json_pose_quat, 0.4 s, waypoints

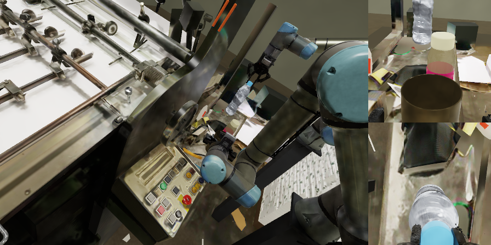R 485 -194 137, 0 0 -100, 100 9 0, 30. L 420 214 -26, 8 -94 -34, -100 -8 0, 87. Camera 441 919 479, 19 -78 -60, -78 -49 39
{"right": {"position": [0.485, -0.194, 0.137], "rotation": [0.001, 0.674, 0.738, 0.001], "gripper": 0.030}, "left": {"position": [0.420, 0.214, -0.026], "rotation": [0.389, 0.602, -0.555, 0.422], "gripper": 0.087}}

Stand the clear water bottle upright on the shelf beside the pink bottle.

{"right": {"position": [0.422, -0.120, 0.105], "rotation": [0.002, 0.674, 0.738, 0.002], "gripper": 0.000}, "left": {"position": [0.420, 0.214, -0.027], "rotation": [0.389, 0.603, -0.555, 0.421], "gripper": 0.088}}
